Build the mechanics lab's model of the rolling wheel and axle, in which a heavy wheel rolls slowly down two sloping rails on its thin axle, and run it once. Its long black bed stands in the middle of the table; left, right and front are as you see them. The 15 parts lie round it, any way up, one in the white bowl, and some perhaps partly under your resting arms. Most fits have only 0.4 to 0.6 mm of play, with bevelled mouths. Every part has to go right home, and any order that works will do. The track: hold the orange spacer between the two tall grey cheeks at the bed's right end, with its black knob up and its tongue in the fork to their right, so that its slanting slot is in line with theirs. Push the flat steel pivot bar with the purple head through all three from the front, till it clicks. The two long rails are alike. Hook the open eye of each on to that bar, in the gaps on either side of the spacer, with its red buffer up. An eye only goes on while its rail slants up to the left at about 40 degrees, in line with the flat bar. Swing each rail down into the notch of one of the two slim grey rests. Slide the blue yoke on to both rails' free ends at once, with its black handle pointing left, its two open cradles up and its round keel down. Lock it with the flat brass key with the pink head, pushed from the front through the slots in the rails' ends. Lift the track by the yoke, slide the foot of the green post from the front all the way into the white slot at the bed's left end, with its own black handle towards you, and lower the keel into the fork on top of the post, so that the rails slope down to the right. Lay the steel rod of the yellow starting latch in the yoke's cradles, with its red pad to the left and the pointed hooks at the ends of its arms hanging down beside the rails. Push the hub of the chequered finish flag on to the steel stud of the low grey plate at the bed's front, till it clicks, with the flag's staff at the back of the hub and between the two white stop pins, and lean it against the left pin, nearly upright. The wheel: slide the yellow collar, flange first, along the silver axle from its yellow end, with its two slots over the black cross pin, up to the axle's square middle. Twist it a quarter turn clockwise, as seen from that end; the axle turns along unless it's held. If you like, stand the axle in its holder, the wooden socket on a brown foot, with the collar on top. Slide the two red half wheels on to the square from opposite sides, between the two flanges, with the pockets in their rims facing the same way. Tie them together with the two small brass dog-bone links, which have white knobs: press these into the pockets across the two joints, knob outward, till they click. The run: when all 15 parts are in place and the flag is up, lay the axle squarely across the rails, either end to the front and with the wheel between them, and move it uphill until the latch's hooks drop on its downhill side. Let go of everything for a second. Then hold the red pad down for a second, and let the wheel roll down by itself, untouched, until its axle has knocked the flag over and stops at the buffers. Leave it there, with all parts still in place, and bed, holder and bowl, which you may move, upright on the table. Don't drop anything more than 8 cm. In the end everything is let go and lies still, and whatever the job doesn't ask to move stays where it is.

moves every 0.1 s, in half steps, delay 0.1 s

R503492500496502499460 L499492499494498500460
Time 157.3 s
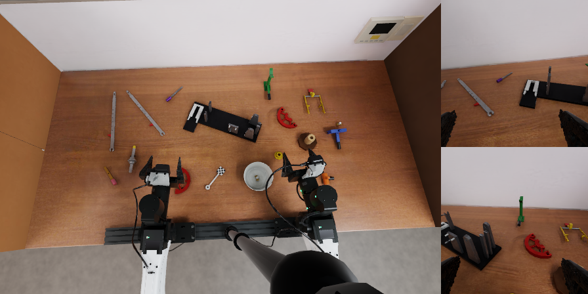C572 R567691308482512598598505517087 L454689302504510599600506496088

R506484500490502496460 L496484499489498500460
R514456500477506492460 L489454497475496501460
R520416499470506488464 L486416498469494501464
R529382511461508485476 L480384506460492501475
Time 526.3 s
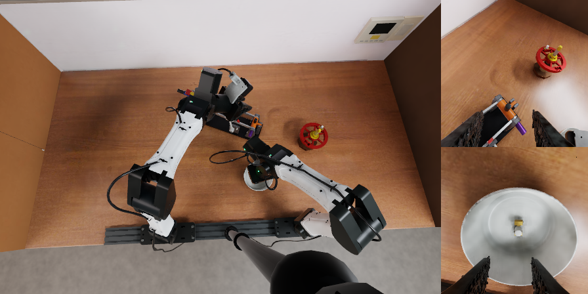C572 R538721291496600500596504529034 L525675345579554529546480413040

R509516503498498490500 L500508497
R509514503498500490500 L500508497
R509514503498500493500 L500508497
R507512504498500493500 L500508497
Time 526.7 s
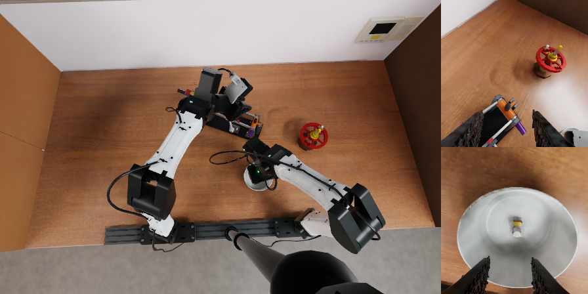C572 R538721291497600499596503529034 L524676345579554529546479414040

R506510503498500493500 L501504499
R506506503
hold
hold
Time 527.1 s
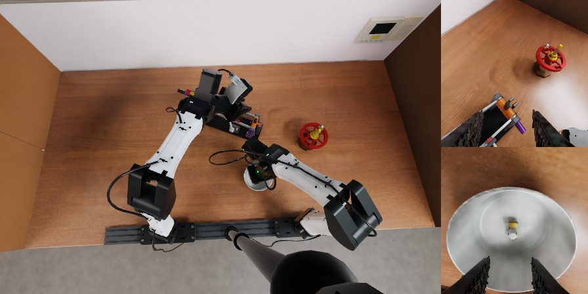C572 R539723292500600499596500530034 L524676345579554529546479414040

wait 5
R497498503
R497498503
R497498503
R497496503
R497496503
R497496503
hold
hold
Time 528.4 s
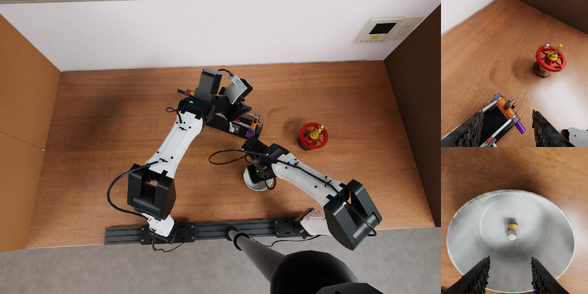C572 R539723292500600499596500530034 L524676345579554529546479414040

hold
R500506500
R501512501
R504526498
R506538497
R511540488
R516542480493500496500
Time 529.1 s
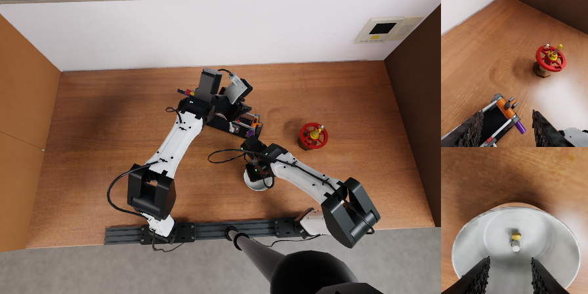C572 R537725294498600501595501530034 L524676345579554529546479414040

R515538481493500496500
R515536481493500496500
R515536481493500496500
R514534483494500497500
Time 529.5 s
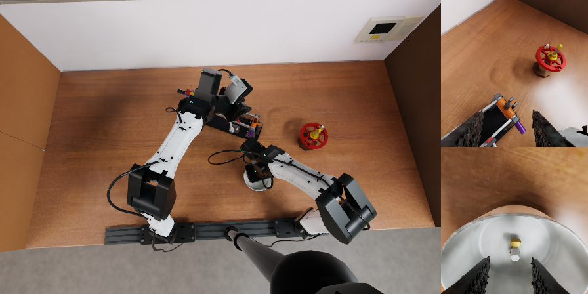C572 R537729294498600501595501530034 L524676345579554529546479414040

R515532481494500497500
R515532481493500496500
R515526481493500496500
R515522481493500496500
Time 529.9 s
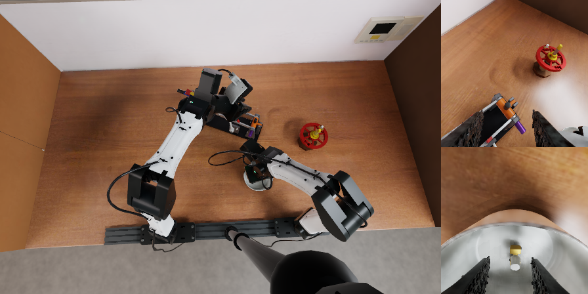C572 R537732294499600501595501530034 L524676345579554529546479414040

R515516481494500497500
R515516481
R514516483
R514516483
R510512487
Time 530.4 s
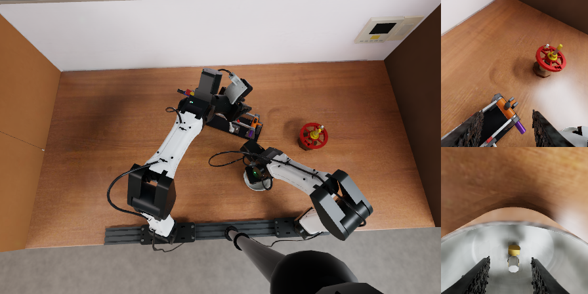C572 R538733293500600500595501530034 L524676345579554529546479414040

R507506493
R503504497
hold
hold
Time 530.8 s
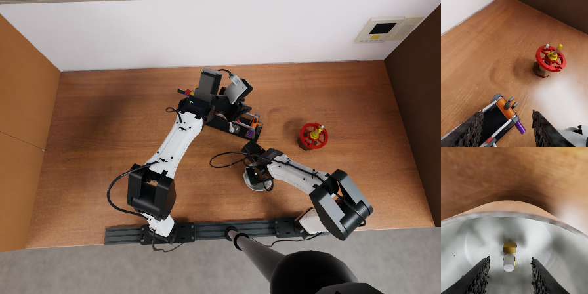C572 R539734292500600499595500530034 L524676345579554529546479414040

hold
R500500500500500500466
R500500500500500500466
R500500500500500500489
R500500500500500500491
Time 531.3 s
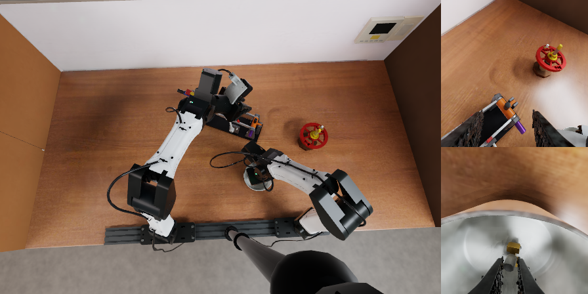C572 R539734292500600499595500530010 L524676345579554529546479414040

R500500500500500500491
R500500500500500500491
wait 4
R500496500
R500490500
R500474500
R499456501
R495422509
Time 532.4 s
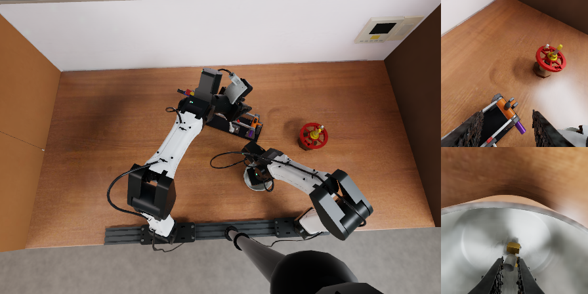C572 R541733289503600495595498530010 L524676345579554529546479414040

R484392526510500507491
R500392564513490510491
R522406590512482511491
R549428602509472508491
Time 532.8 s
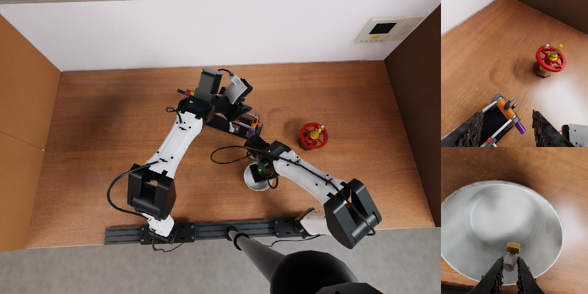C572 R544719295502600496595499530010 L524676345579554529546479414040

R564440602507462507491
R588448600503454506491
R604448599503450506491
R611450589504448507491 L514510491499504499500
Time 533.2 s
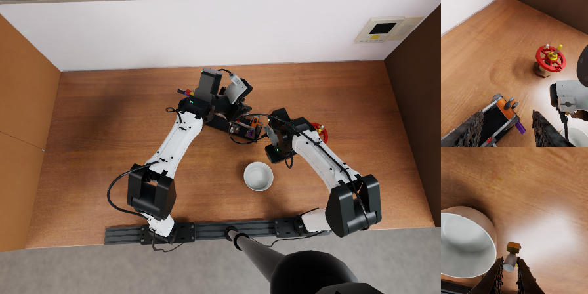C572 R560711311501600496591501541010 L524676345579554529546479414040

R612452576506446508491 L531520482499508499500
R599458555506450508491 L561542462496516496500
R587462544507454507491 L590566434490524496500
R570466531506460506491 L605596404483530495500
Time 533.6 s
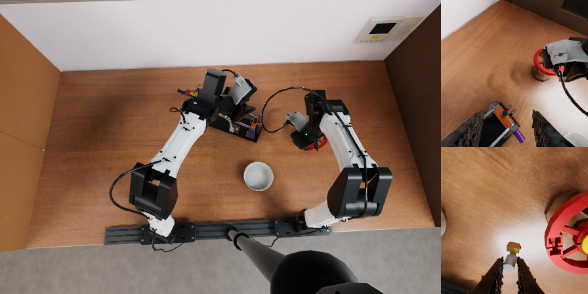C572 R581706321498600496581503558010 L535679341583551524538481410040

R560470527506466506491 L606612385477534495500
R546484521506474506491 L597612372476534496500
R534496519506478506491 L591606363476534496500
R510506515504484504491 L574594364477532495500
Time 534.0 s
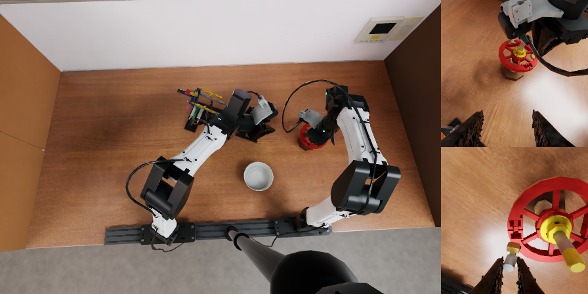C572 R590706322497600496575505566010 L551692325587549508522475406040

R493512516506488503491 L560588367477530498500
R485514513506492503491 L534572394480522501500
R483518503 L516554422483516500500
R484514499 L500534453487510502500
